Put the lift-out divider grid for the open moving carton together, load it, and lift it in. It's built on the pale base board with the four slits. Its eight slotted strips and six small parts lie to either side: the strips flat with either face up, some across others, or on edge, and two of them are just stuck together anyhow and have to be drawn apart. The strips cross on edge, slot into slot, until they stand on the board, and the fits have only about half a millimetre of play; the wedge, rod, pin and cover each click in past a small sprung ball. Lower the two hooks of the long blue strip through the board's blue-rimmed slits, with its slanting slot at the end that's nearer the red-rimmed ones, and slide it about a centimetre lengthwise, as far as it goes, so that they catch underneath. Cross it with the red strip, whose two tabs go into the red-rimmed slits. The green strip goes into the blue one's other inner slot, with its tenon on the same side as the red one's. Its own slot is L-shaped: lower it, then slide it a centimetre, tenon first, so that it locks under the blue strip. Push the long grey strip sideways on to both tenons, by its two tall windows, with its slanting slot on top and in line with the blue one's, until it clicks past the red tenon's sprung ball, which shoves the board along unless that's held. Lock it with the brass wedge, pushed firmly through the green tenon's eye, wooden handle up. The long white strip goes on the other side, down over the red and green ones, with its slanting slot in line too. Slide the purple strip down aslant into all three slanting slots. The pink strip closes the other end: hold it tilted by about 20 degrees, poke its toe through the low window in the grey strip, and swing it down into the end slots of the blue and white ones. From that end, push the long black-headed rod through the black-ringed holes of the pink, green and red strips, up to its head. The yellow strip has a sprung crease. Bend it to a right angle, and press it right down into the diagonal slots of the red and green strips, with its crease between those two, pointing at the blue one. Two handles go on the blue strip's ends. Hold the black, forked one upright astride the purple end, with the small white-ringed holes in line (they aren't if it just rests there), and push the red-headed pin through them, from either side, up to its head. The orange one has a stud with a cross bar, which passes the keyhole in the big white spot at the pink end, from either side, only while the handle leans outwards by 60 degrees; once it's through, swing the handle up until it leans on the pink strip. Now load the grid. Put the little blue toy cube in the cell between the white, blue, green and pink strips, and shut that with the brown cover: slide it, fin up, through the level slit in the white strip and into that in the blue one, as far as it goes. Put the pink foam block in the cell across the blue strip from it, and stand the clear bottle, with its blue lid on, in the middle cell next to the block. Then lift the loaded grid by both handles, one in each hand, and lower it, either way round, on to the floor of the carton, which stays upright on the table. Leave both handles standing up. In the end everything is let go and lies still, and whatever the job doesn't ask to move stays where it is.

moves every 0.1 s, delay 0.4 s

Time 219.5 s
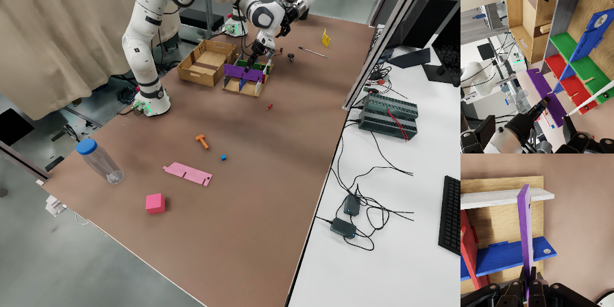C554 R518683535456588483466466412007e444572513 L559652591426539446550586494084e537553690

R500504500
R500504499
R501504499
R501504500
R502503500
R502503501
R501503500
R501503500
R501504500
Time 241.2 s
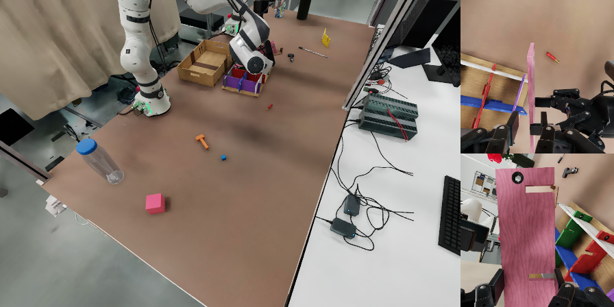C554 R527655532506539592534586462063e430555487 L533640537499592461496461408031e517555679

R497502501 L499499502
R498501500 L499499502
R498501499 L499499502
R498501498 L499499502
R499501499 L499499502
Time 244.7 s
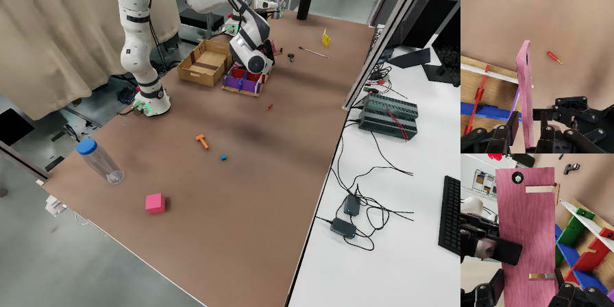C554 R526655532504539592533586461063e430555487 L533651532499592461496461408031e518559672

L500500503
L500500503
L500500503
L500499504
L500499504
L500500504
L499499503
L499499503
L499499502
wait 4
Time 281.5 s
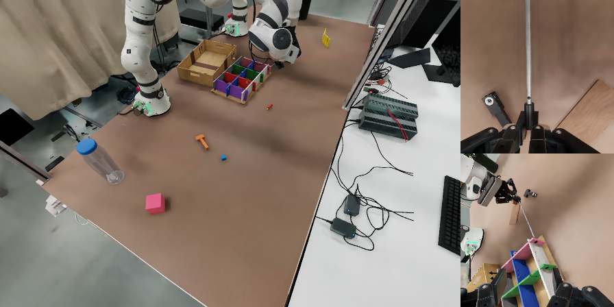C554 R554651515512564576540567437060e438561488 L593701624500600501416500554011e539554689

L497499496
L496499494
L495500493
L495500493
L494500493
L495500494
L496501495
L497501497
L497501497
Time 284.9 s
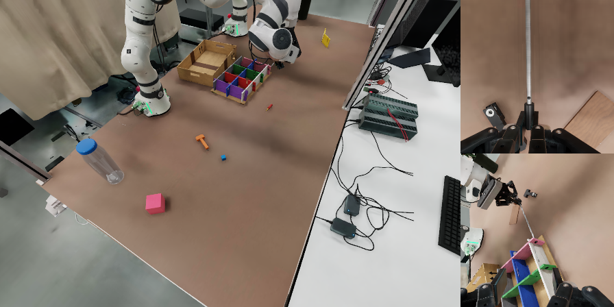C554 R554651515513564576540567437060e438561488 L590701620500600501416500554011e538554688

L495501493
L496501495
L497501497
L498501499
L498501500
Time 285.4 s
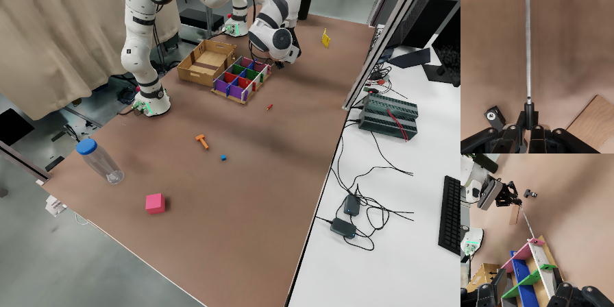C554 R554651515513564576540567437060e438561488 L590701619501600500416500554011e538554687

L498501500
hold
hold
hold
hold
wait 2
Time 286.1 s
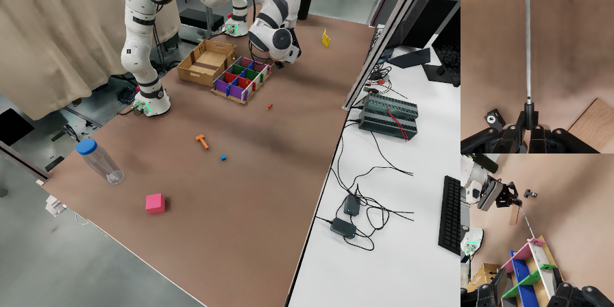C554 R554651515513564576540567437060e438561488 L589701618500600501416500554011e538555687

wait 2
L497500495
L493500489
L490500483
L488500480
L488499479
L488498479
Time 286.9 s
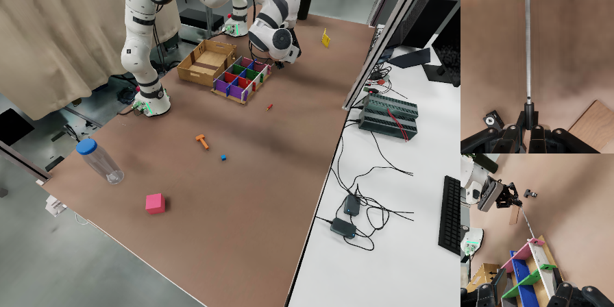C554 R554651515513564576540567437060e438561488 L588701617500600500415500553011e538555686

L489498479
L489498480
L489498480
L489499480
L491499482
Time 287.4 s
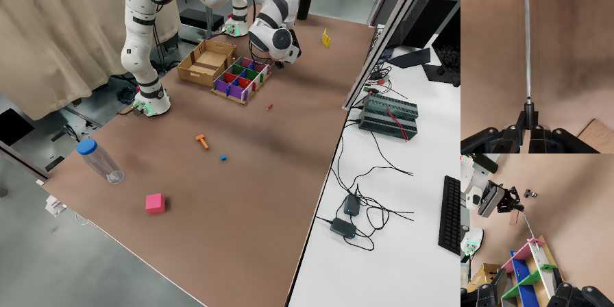C554 R554651515513564576540567437060e438561488 L583702610500600500415500553011e537556684

L492499484
L494499487
L495498489
L497498492
L499498495
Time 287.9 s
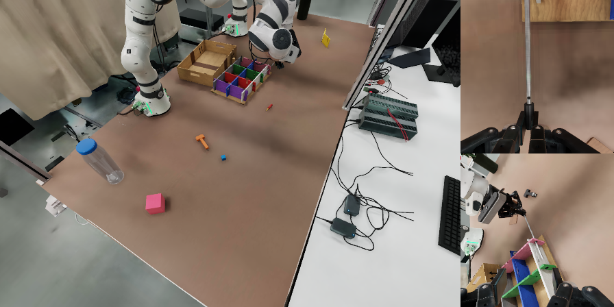C554 R554651515513564576540567437060e438561488 L579702603500600500415500553011e537557681

L500498497
L501498499
L501498499
hold
hold
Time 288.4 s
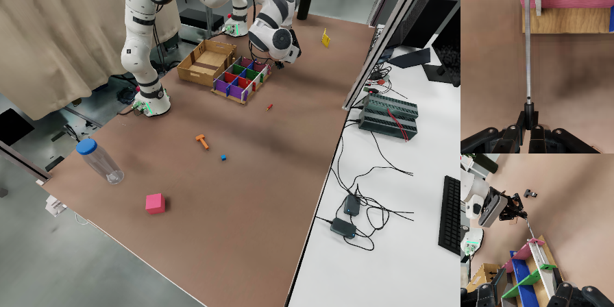C554 R554651515513564576540567437060e438561488 L577702600499600500415500553011e536558680

hold
hold
hold
hold
L501500500
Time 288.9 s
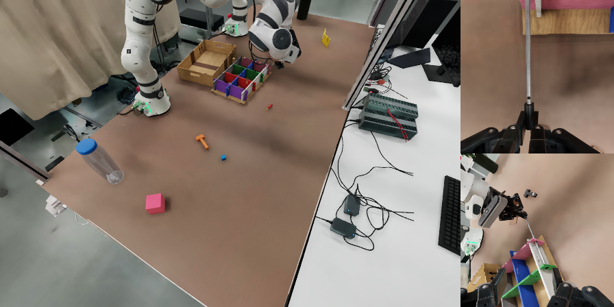C554 R554651515513564576540567437060e438561488 L577701600500600500416500554011e536558679

L500500499
hold
L499500498
L499501497
L498501497
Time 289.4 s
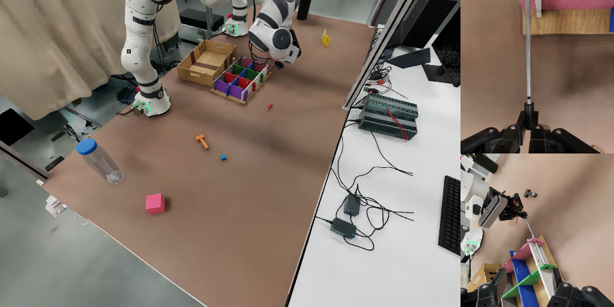C554 R554651515513564576540567437060e438561488 L577701600500600501416500554011e536558679

L498501496
L497501495
L497501494
L496501493
L495501492
L495501491
L496501493
L497501495
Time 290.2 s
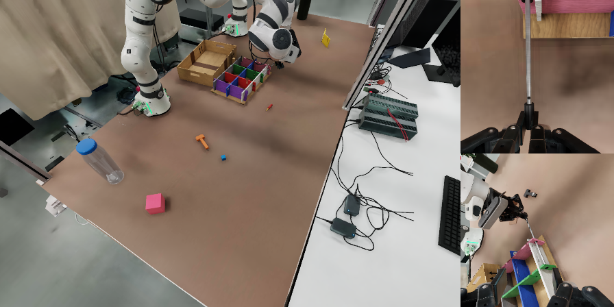C554 R554651515513564576540567437060e438561488 L576701598500600501416500554011e536559679

L498501497
L499501498
hold
hold
L495501493
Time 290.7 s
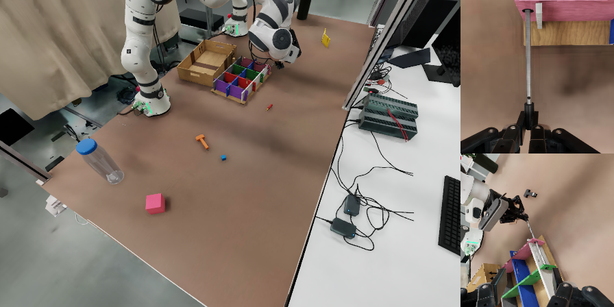C554 R554651515513564576540567437060e438561488 L575701596501600501416500554011e535559677

L491501487
L488501482
L486501479
L486501478
L487500478
L487500478
L488500478
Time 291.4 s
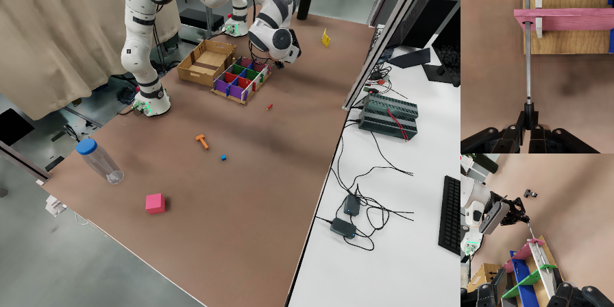C554 R554651515513564576540567437060e438561488 L572701592501600501416500554011e535560676

L487500478
L487501478
L488501480
L490500482
L492500486
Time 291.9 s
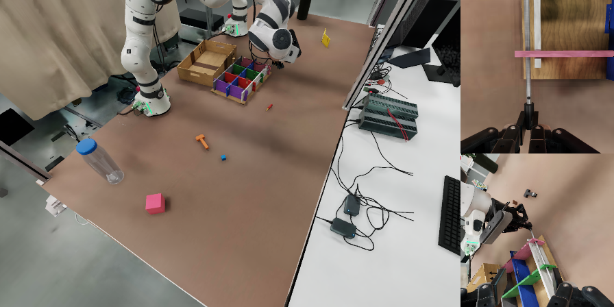C554 R554651515513564576540567437060e438561488 L567701584501600501416500554011e534563672

L494500489
L495500491
L496500491
L497500494
L498500496
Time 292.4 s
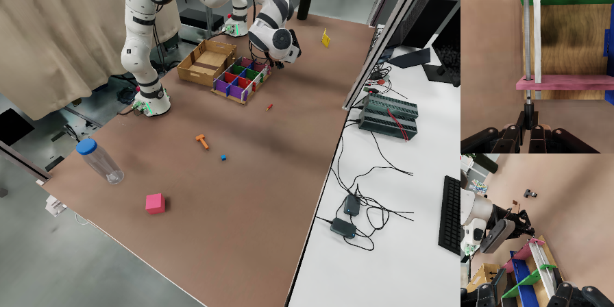C554 R554651515513564576540567437060e438561488 L564701579501600501416500554011e533565669

L499500497
hold
hold
hold
hold
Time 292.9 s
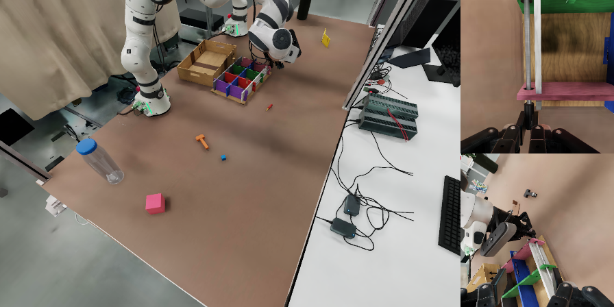C554 R554651515513564576540567437060e438561488 L563701576501600501416500554011e533566668

hold
hold
hold
L499500498
L497500495
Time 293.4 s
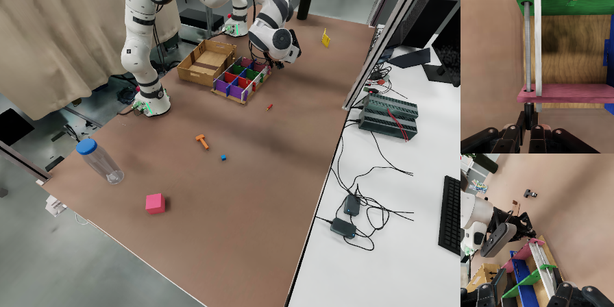C554 R554651515513564576540567437060e438561488 L562702576501600501416500554011e533566668

L495500493
L494499491499500501490
L495499492
L495499493
L497499495
L497499497
L498500498
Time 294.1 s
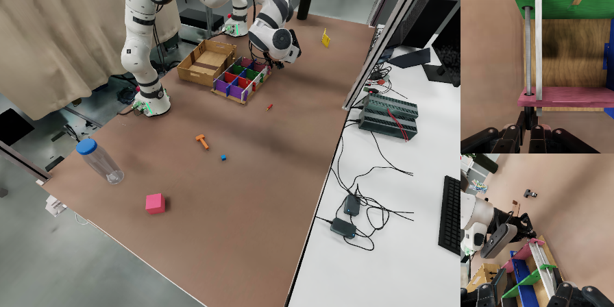C554 R554651515513564576540567437060e438561488 L562702575500600501415500553011e533566667

L498500498
L498499498
L498499499
L498500499
L498500499
L498500499
L498500499
L498500499
L498500499
L498500499
L498500499499500500514
L498500499499500500511
L499500499499500500511
hold
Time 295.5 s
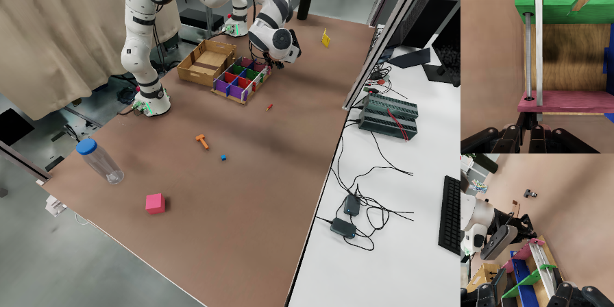C554 R554651515513564576540567437060e438561488 L561702574500600500415500553011e533567667

hold
hold
hold
hold
hold
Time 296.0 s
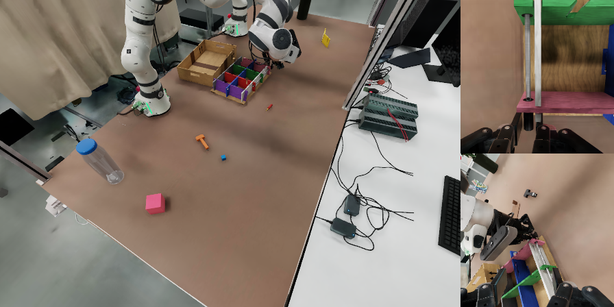C554 R554651515513564576540567437060e438561488 L560701573500600500415500553022e533567667

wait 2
L501483501
L501466501
L514452512501495500510
L526442524502491500510
L544446541502487500508
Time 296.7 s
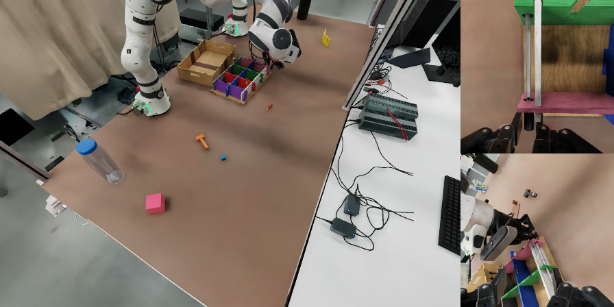C554 R554651515513564576540567437060e438561488 L560701573500600499415500553022e533566668

L558455556503485500500
L564468567504485500500
L564476570505487501500
L562481569504488501500
L560482567504489501500
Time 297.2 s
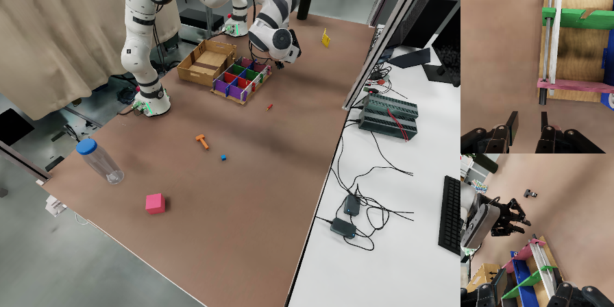C554 R554651515513564576540566437060e438561488 L571685576500600496411502545032e533560675

L559484566504490501500
L558484566504491502500
L558486565503491502500
L558487564503491502500
L558489564503492502500
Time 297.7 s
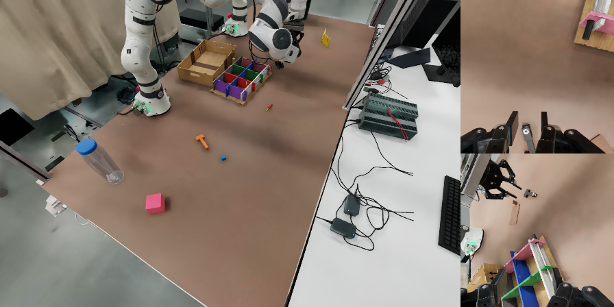C554 R554651515513564576540566437060e438561488 L595679596502600497405503531032e536555685

L558490563503492503500
L558490561503492503500
L560490559503491503500
L562493557503491503500
L564497556503491503500
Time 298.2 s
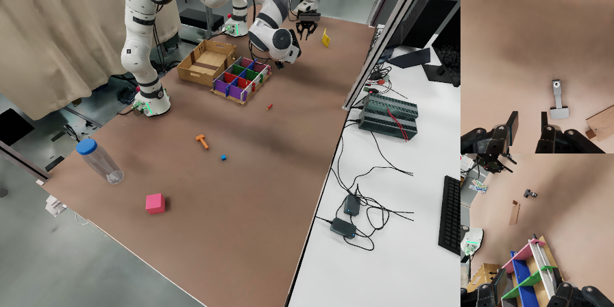C554 R554651515513564576540566437060e438561488 L623676620503600497402503518032e541554692

L565502555503491503500
L566504555504491503500
L566507554504490504500
L567508554503489504500
L567513553503487504500
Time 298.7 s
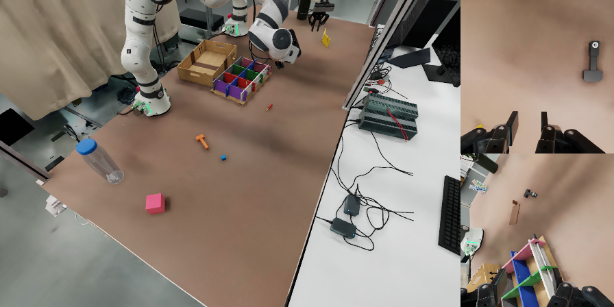C554 R554651515513564576540566437060e438561488 L644673640503600497400503507032e547555695

L567518553503485504500
L554531542503488504500
L541543531503490503500
L524536517503494503500
L513523507502497503500
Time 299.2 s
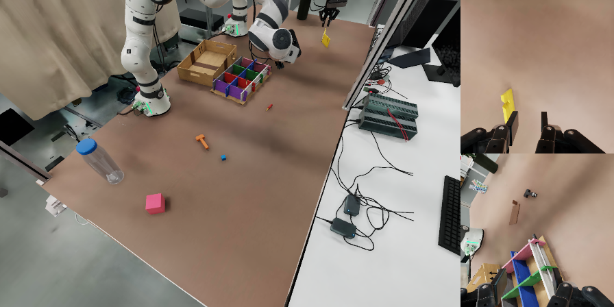C554 R554651515513564576540566437060e438561488 L668675661503600498400503492032e560563696

L509508502
L506498502
L504496504
L502497505
L500499506502499502500
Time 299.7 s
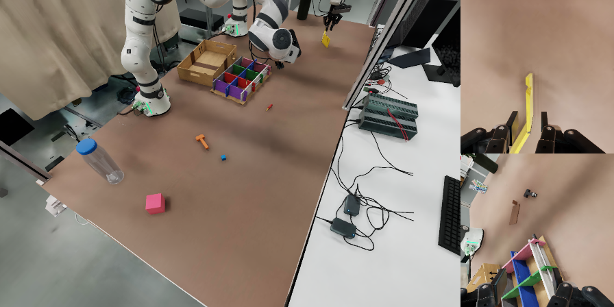C554 R554651515513564576540566437060e438561488 L680688670501600499402501482032e571573695

L499501506502499502500
L499501504
L499501503
hold
hold
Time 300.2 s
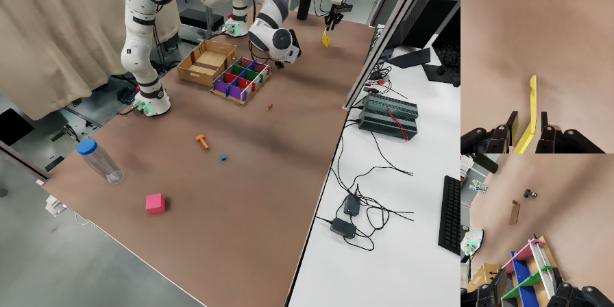C554 R554651515513564576540566437060e438561488 L681686671501600499402501482032e571574695

hold
hold
hold
hold
hold
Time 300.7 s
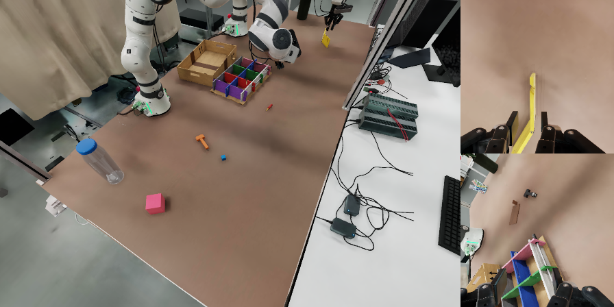C554 R554651515513564576540566437060e438561488 L681687671500600500402500481032e572575695

hold
L499517500
L500534500
L500543500
L502546499
L503538497
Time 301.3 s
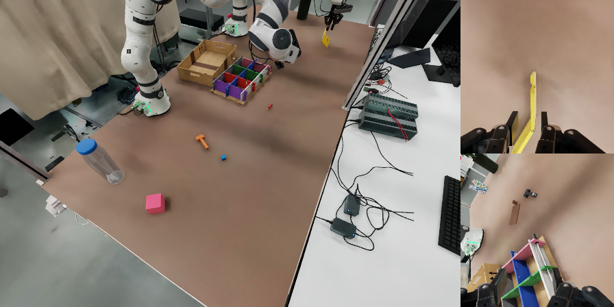C554 R554651515513564576540566437060e438561488 L681687672500600500402500482032e572576695

L504529495498500498500
L504519494497500498500
L505512494497499498500
L506507494497499497500
L506504494496499497500
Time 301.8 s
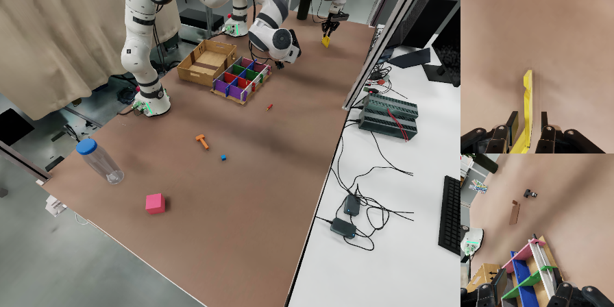C554 R554651515513564576540566437060e438561488 L680700673498600503402499482032e575580694

L505503494496499498500
L504503494496499498500
L504503494496499498500
L504503494496499498500
L502503495497499499500
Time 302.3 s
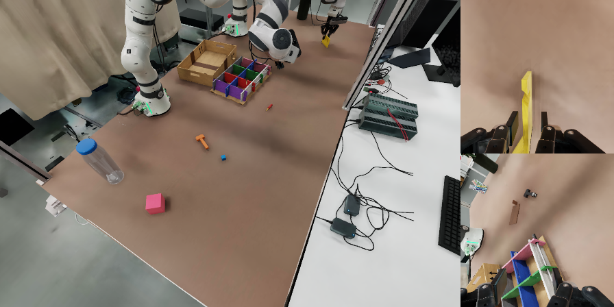C554 R554651515513564576540566437060e438561488 L680703673499600504402500482032e576582693

L501503497
L500502498
hold
hold
hold
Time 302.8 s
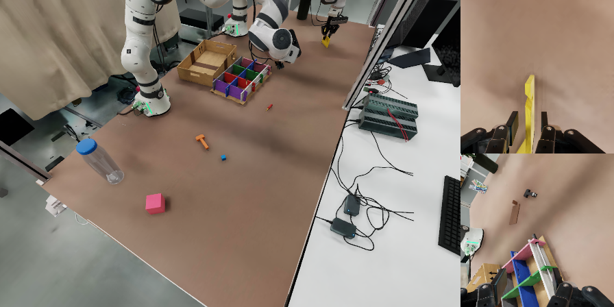C554 R554651515513564576540566437060e438561488 L681704672500600501402500481032e577582693

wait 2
R491495521505505498468 L499499501500501500468
R482490542510511496468 L499499501500501500468
R472485565513514495470 L499489501500501500470
R464482577513514495479 L499478501500501500480
R460482581513513495488 L494469497495498503490
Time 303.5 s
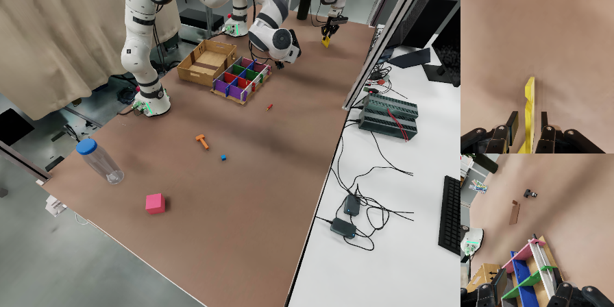C554 R554652515513564576540567437058e436560489 L681704672500600500402500480030e577582694

R460482580512512495500 L488462493490495506493
R466487578512512495500 L476460486484492511494
R472491576513513495500 L467461481480490514494
R489501568510510495500 L456463474477489517494
R503510560507507496500 L447465469477489518494
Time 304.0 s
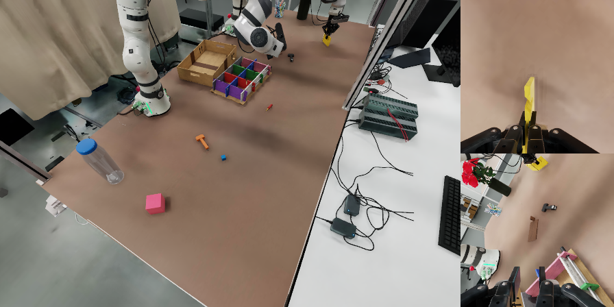C554 R546647541528551581533574442028e426553493 L682701671501600498402500479006e576581695

R511510537504504497500 L437466463477489519493
R515508518502503498500 L431466458477489520494
R518504505501503498500 L424465454478490521494
R518501500501502497500 L421465453479490521494
R516499501501502497500 L420466453481491521494
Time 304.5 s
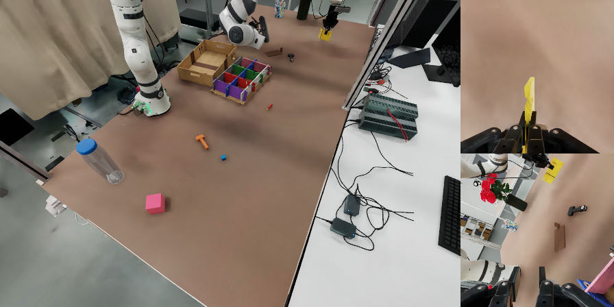C554 R536646569539540583529580448028e418549498 L672689661487595470408478469006e574574702

R515500501501501497500 L419466453482491521494
R513501501 L419467454483491521494
R510502501 L419468454483492522494
R506501501 L420469455484493522494
L422470455484493522494
